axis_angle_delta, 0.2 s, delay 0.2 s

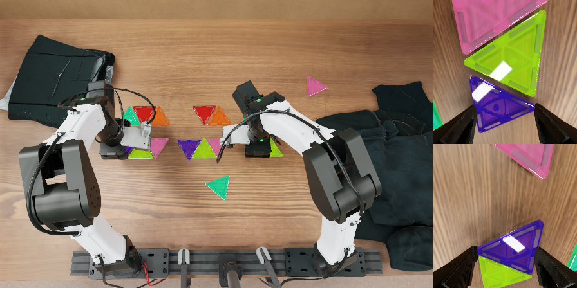R 319 -87 18, -1 -1 -100, 100 0 -1, 62. L 317 296 16, -2 0 -100, -100 0 2, 62. Camera 26 28 899, 32 0 -95, -1 -100 0

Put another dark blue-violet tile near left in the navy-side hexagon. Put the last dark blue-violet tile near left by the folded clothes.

right position: 0.2 -0.4 0.0; rotation: 0.08 0.02 1.00 0.2; gripper: 5.6
left position: 0.0 -0.3 0.0; rotation: -0.31 0.64 -0.70 0.1; gripper: 5.6
